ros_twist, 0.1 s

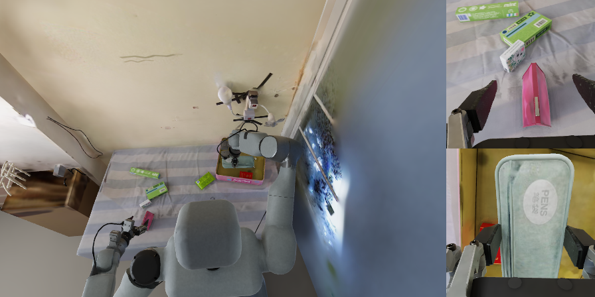R 575 -137 100, 14 -1 -99, 99 -6 14, 64. L 277 390 101, 74 -20 -65, -26 -97 -1, 82. Camera -108 -35 1357, 53 -3 -85, -8 -100 -1

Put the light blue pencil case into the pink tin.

right_twist: {linear: {x: 0.120, y: -0.025, z: -0.055}, angular: {x: 0.04, y: -0.06, z: 0.14}}
right_gripper: {position: 0.024}
left_twist: {linear: {x: 0.000, y: 0.000, z: 0.000}, angular: {x: 0.00, y: 0.00, z: 0.00}}
left_gripper: {position: 0.082}
